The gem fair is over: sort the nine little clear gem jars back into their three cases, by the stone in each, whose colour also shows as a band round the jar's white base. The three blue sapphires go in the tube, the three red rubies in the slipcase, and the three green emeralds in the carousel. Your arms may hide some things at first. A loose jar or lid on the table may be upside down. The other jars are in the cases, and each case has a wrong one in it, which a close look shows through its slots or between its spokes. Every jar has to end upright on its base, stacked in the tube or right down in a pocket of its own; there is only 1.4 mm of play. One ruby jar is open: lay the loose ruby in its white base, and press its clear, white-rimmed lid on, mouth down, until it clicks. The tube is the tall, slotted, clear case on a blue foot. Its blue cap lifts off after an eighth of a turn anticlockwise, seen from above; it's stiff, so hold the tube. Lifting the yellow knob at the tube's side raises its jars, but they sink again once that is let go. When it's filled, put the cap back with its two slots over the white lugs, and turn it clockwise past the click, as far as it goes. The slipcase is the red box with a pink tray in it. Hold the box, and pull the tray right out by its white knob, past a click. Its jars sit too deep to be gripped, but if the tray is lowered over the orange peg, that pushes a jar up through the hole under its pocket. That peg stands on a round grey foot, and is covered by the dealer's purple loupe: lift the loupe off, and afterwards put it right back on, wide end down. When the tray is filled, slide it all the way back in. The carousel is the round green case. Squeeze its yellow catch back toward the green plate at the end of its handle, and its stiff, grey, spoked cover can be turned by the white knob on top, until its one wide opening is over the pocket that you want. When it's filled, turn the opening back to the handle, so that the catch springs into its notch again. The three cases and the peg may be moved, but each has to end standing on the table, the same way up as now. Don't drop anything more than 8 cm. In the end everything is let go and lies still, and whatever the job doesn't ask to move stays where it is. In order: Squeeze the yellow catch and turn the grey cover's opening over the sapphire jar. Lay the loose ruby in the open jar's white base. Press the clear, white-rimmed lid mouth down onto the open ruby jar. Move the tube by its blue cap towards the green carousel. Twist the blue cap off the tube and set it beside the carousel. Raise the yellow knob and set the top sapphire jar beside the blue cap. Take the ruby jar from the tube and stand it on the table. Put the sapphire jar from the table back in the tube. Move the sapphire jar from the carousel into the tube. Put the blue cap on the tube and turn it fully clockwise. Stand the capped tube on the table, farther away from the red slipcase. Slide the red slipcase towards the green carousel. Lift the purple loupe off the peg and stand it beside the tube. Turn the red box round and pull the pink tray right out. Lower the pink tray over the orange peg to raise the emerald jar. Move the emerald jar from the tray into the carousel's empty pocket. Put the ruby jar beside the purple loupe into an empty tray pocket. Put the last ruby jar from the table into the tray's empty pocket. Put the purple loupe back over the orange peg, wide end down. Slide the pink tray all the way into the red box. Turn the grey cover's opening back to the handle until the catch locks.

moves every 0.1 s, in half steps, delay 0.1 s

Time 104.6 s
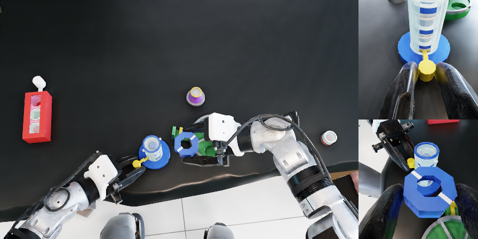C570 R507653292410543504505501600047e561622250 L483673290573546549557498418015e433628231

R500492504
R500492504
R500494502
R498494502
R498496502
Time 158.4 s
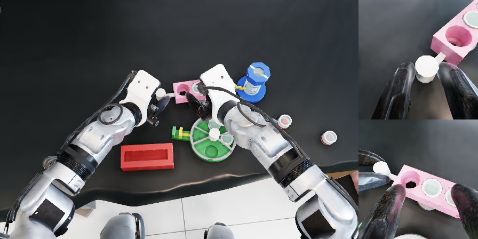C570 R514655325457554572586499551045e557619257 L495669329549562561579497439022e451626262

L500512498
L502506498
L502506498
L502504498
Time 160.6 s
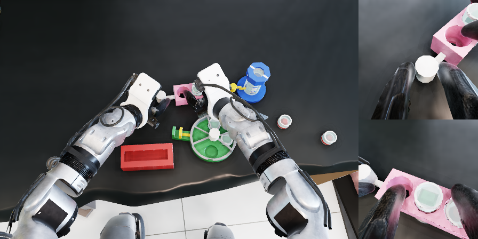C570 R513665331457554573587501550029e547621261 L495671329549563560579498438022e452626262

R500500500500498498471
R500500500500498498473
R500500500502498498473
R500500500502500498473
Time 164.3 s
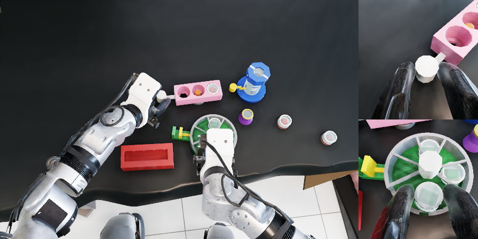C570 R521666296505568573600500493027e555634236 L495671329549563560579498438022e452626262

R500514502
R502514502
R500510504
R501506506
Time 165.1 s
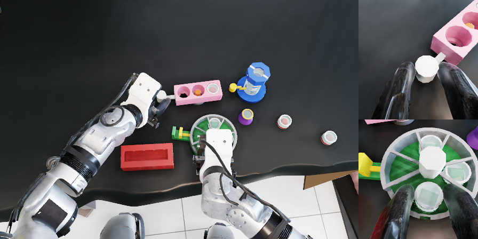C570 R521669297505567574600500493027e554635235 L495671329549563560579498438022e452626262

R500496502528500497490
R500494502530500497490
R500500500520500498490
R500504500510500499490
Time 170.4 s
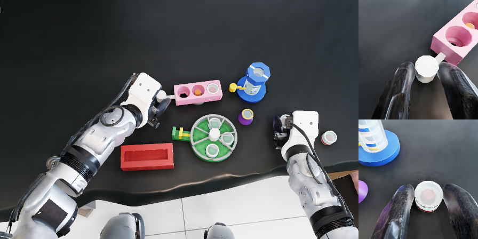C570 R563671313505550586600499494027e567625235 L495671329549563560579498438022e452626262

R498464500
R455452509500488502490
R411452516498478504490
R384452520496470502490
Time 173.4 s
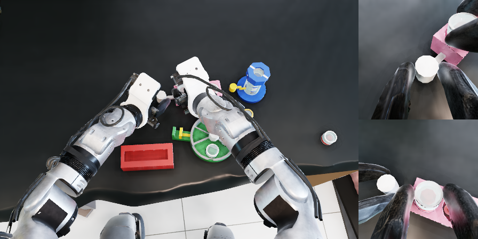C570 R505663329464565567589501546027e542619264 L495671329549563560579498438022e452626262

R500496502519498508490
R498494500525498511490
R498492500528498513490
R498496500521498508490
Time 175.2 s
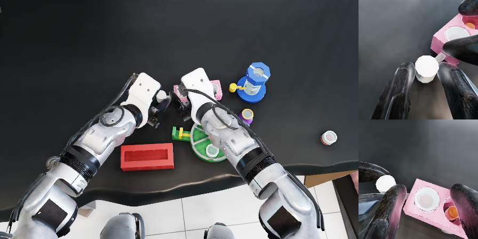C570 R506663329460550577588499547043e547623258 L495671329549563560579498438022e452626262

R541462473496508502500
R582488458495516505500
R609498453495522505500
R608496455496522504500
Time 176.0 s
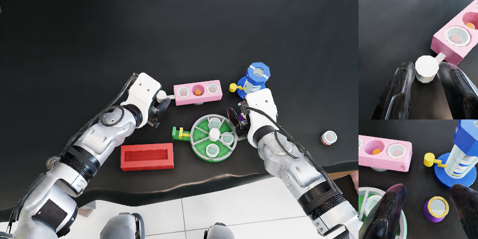C570 R543662315482557580597498524043e568620241 L495671329549563560579498438022e452626262

R618496462501526506500
R620496462500526504500
R625496463500526504500
R633498462498528502500
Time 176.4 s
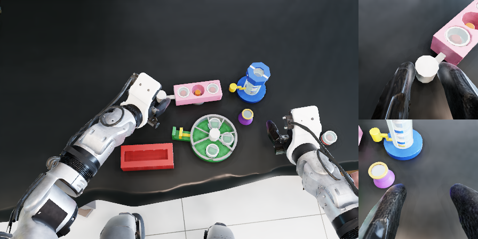C570 R565664307494559581600498509043e574616232 L495671329549563560579498438022e452626262

R634500460498528502500
R638502458498530500500
R593498473500520500500
R547496488502512502500
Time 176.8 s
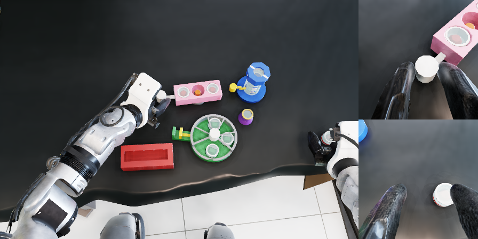C570 R585665300505560580600498494043e576614228 L495671329549563560579498438022e452626262

R518494496
R514496496
R509498495
R511498495
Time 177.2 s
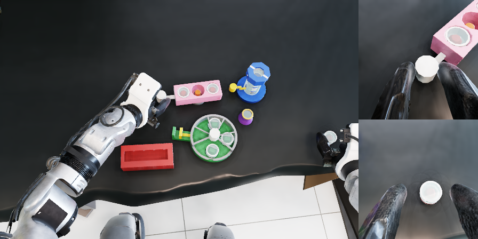C570 R586664300506560580600499493043e576613228 L495671329549563560579498438022e452626262

R508498497
R506496499
R504498500
hold
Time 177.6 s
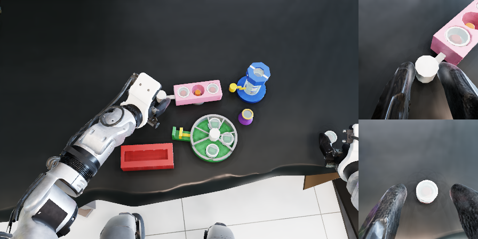C570 R587664300507559580600499492043e576614228 L495671329549563560579498438022e452626262

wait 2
R501516510
R503530522498498498500
R502532518
R505530505497498494500
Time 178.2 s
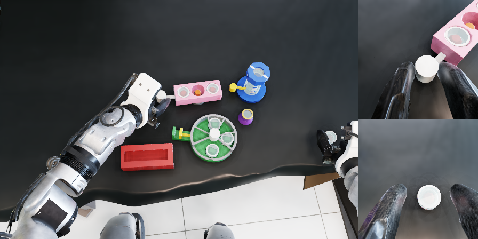C570 R587667303506559580600501492043e574616230 L495671329549563560579498438022e452626262

R502524500
R498520504
R498512504
R498506502
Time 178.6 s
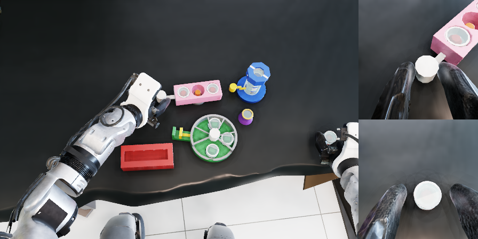C570 R588671303507560580600500491043e573618232 L495671329549563560579498438022e452626262

R496502502500496498460
R494502503500496498460
R496502502500498498472
R494502503498498498474
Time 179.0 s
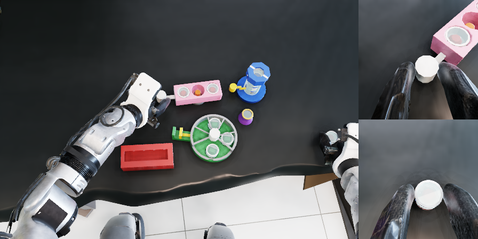C570 R588671303507560580600499491027e572619233 L495671329549563560579498438022e452626262

R494502501498498500474
R496502500498498500474
R496484500
R498466500
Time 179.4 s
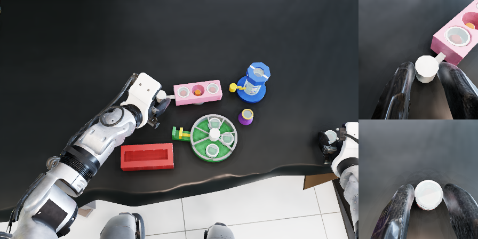C570 R587671303507560580600499493027e573618232 L495671329549563560579498438022e452626262

R457456513500492500490
R416458526500486502490
R389464531498480504490
R387464531496480502490
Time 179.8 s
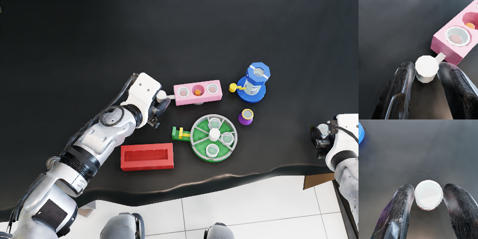C570 R576664306501561579600498501027e574615233 L495671329549563560579498438022e452626262

R387464531496478502490
R385466530496478500490
R382476528494478501490
R384484528492478501490
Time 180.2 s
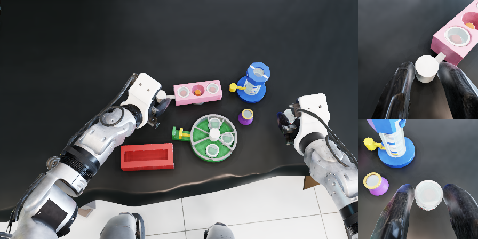C570 R556657313490562578599497515027e572615239 L495671329549563560579498438022e452626262

R386496527488478499490
R386506527486478498490
R390514527484480498490
R394518526483480496490
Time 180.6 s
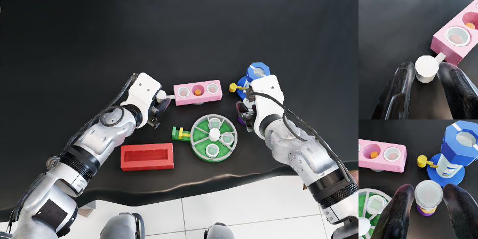C570 R534657318479567571595499530027e564617250 L495671329549563560579498438022e452626262

R397518528485480496490
R399518528487480493490
R442514519491488495490
R483508508496496496490
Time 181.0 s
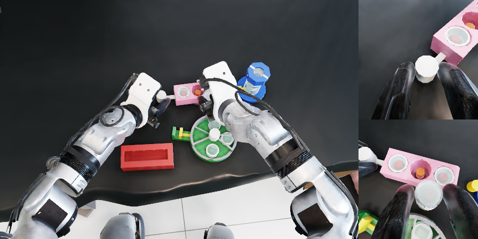C570 R516659323471573562591500541027e554617260 L495671329549563560579498438022e452626262

R502500504
R494492503
R494492503
R492492503
R492492503
R494494503
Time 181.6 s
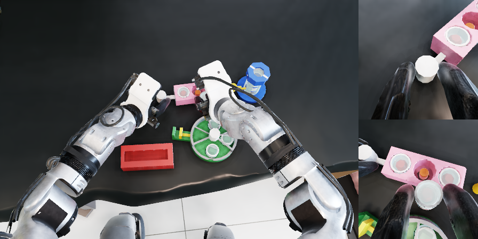C570 R517660323473573562591499541027e552617261 L495671329549563560579498438022e452626262

R494496503
R496496502
hold
hold
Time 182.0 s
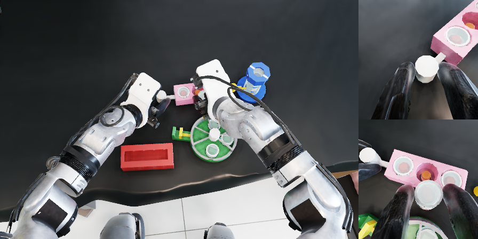C570 R516660323472573562591500541027e551616262 L495671329549563560579498438022e452626262

hold
R495502513
R491502527
R490504535
R496510533
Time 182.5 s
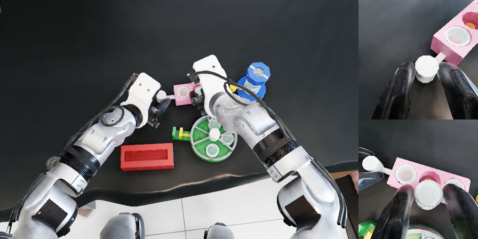C570 R514659327471572562591500542027e548615264 L495671329549563560579498438022e452626262

R501510522
R505512511
R507514505
R502514502
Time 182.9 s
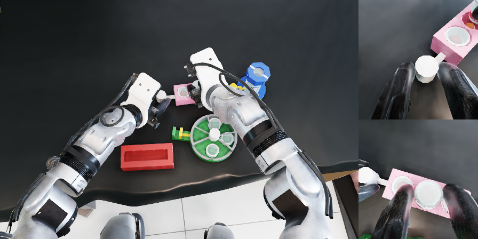C570 R514660330472573562591500541027e544614266 L495671329549563560579498438022e452626262

R502514502
R500510502
R500510502
R500506504
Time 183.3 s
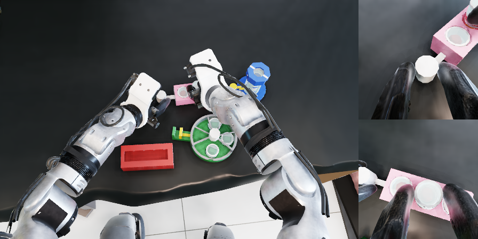C570 R513662330472573562591500541027e543614266 L495671329549563560579498438022e452626262

R499504506
R500502504510500503490
R504502500519500506490
R500498496525498509490
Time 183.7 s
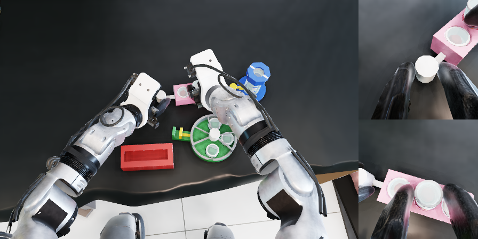C570 R514663331470570565591501541027e544616265 L495671329549563560579498438022e452626262

R498496498527498509490
R498498500519500506490
R498504500510500503490
R500504500
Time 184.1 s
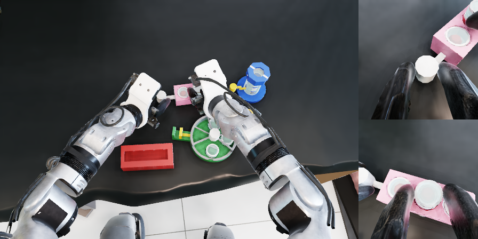C570 R514663330468560573591500541027e547620261 L495671329549563560579498438022e452626262

R500506498
R500506498
R500506498
R502506496
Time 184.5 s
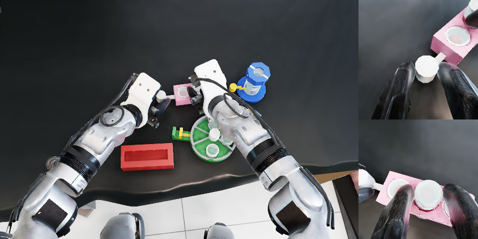C570 R514663330467560573591500541027e547620261 L495671329549563560579498438022e452626262

R502506498
R500506496
R500504498
hold
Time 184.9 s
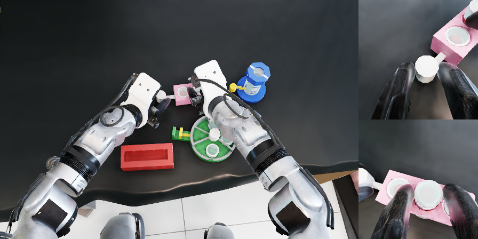C570 R514664330468560573591499541027e547620261 L495671329549563560579498438022e452626262

hold
hold
R500504500 L500502500
R500506500 L500504500
R502508498
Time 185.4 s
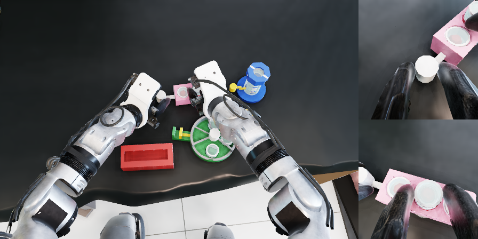C570 R514664330468560573591499541027e547621261 L495671329549563561579498439022e452626262

R502510498
R502510496
R502512496
R502510496
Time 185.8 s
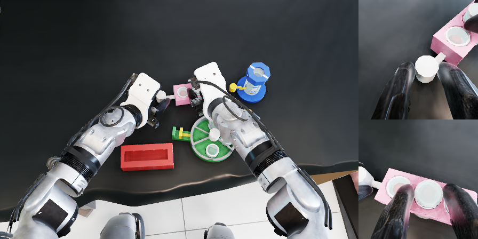C570 R514664330468559574591499541027e547621261 L495671329549563561579498439022e452626262

R503510494
R503510494
R503510494
R503510494
R503510494
R503510494
R503510494
R503508494
R501508494
R502506496
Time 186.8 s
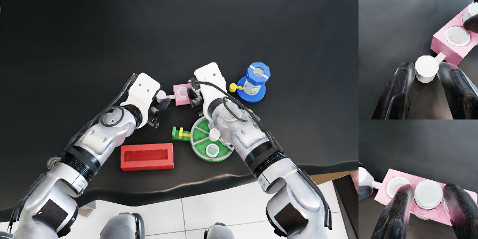C570 R514664330467558574591499541027e547621261 L495671329549563561579498439022e452626262

R502506496
R502506496
R500500500
R500494502
R500496502498500500518
R500496502498500500518
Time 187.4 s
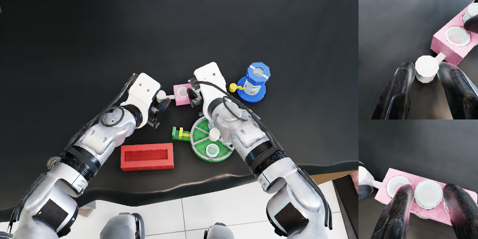C570 R514665330468560573591499541030e547621261 L495671329549563561579498438022e452626262

R500494504500500502514
R495490505
R493490505
R493490505
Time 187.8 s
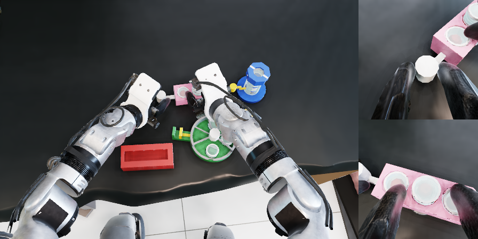C570 R515665330468561573591499541043e548621261 L495672329549563561579498438022e452626262

R495490505
R496466500
R498444496
R535454476 L500490500
R568480458500500502500 L500480500
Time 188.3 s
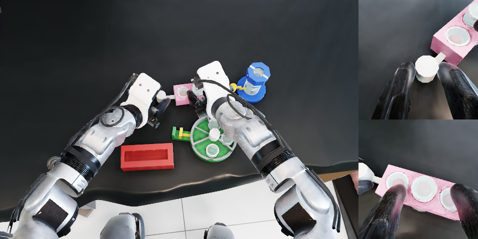C570 R517661327468562572591499541044e553620258 L495671329549563560579498438022e452626262

R588498447 L500470500
R584498448502498504500 L500466502
R587498450502498504500 L502464504
R589494453504498504500 L502464504
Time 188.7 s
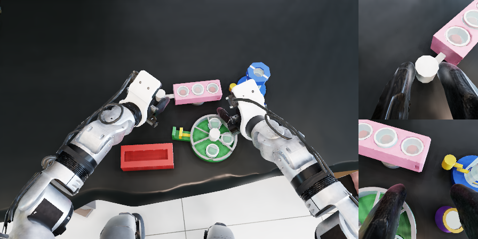C570 R536665316470565570591499540044e565619249 L495668328548564560578499437022e450625262

R554490476506498503500 L461460531
R518484498509498505500 L422452559
R497482510508500503500 L393462533502502498490
R505486509506502501500 L388476487502506498490
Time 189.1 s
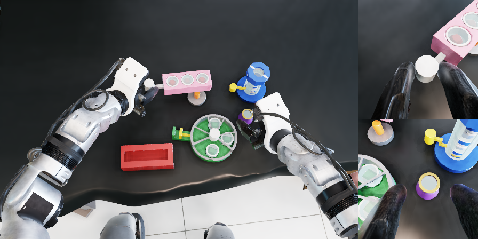C570 R542665312468564569591501542044e570617243 L483662334547565559578500438022e444621262

R505488507 L389484447502510498490
R507490507 L396480434504514496490
R507492505 L391474432506512497490
R504494504 L390472434508512497490
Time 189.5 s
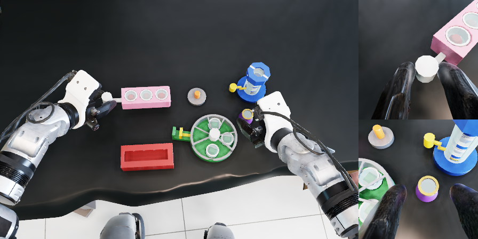C570 R543664313468563571591500541044e570617243 L460664321548569554574501433022e431616253

L388472435510512497490
L382472437510512497490
L390484434510508499490
L402494433510506501490
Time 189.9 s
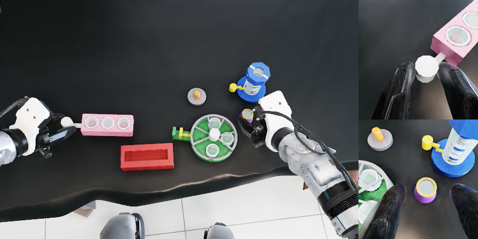C570 R543663313468563571591500541044e570617243 L440663307553569550568501427022e423612242

L450524419508504501490
L487548409508500501490
L505534441506500501490
L502506482508500501490
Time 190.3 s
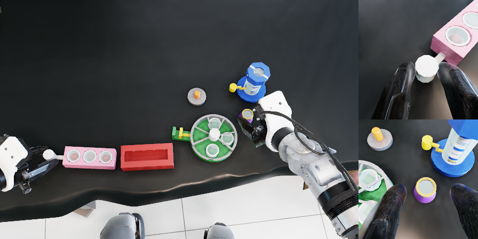C570 R543663313468563571591500541044e570617243 L437671291555568549567501425022e422613234

L490494501504498504490
L488494499
L488496499
L486498498
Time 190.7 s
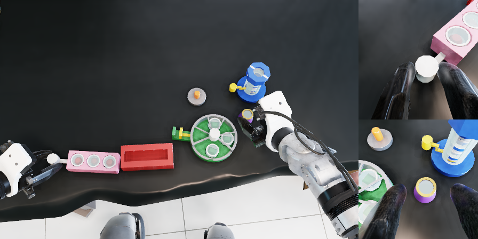C570 R543663313468563571591500541044e570617243 L437671292554567550566503425022e422613233

L490498499
L492496501
L494496503
hold
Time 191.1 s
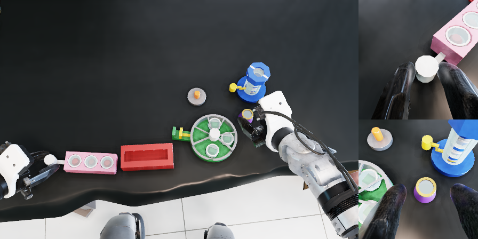C570 R543663313468563571591500541044e570617243 L436670291553568551567503426022e422613232

hold
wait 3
R493514511
R488526521
R496532521
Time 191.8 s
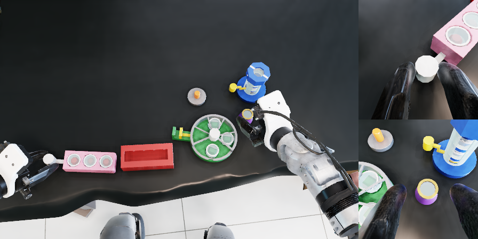C570 R542665314468562571591501541044e569618244 L435670291553568551567504426022e422613232

R503528510
R503524506
R498522504
R500516502
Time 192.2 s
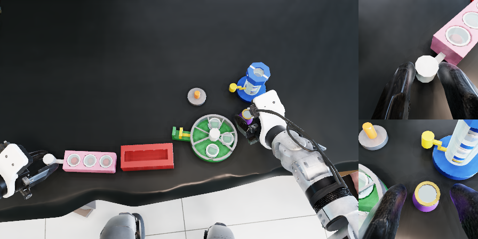C570 R542670316468562571592500540044e566620246 L435670291553568551567504426022e422613232

R500508502
R498504500498498498460
R496502500500498498460
R496502498500498498471
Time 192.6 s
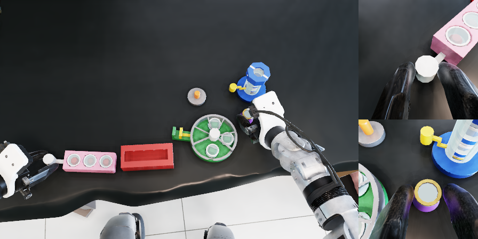C570 R542670316469562572592500540025e565621246 L435670291553568551567504426022e422613232

R496502500500498498476
R496502498498498500476
R498502498498498500476
R500488500
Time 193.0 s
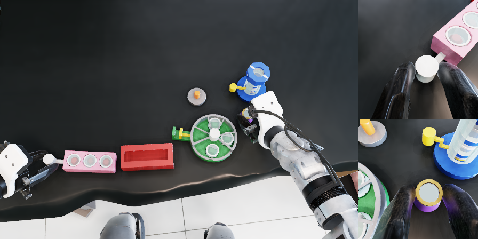C570 R542670316468562571591500541025e565620246 L435670292553568551567504426022e422613232

R502474500
R498462500
R496454502
R461448511
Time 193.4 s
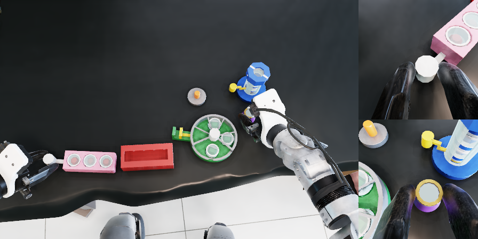C570 R542666316469564570591498542025e566619247 L435670292553568551567504426022e422613232

R425442517
R404458519
R403478517
R414506518
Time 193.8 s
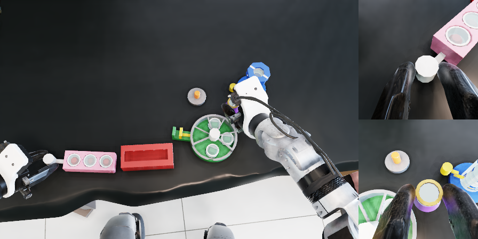C570 R530659319468563571591499542025e564618250 L435670292553568551567504426022e422613232

R423524517
R463524512
R493510511
R505496507
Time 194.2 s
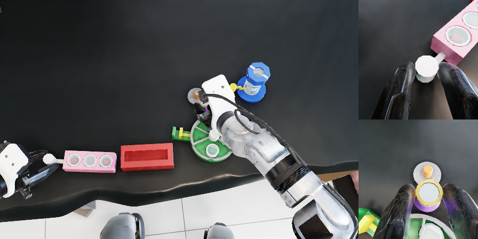C570 R518663320468564570591500542025e556621255 L435670292553568551567504426022e422613232

R499494506
R496492504
R496492504
R498494502
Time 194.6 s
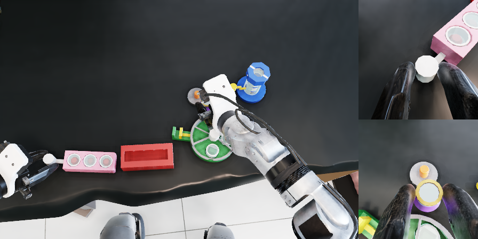C570 R518663321468564570591500541025e556621255 L435670292553568551567504426022e422613232

R496496502
R498496502
hold
hold
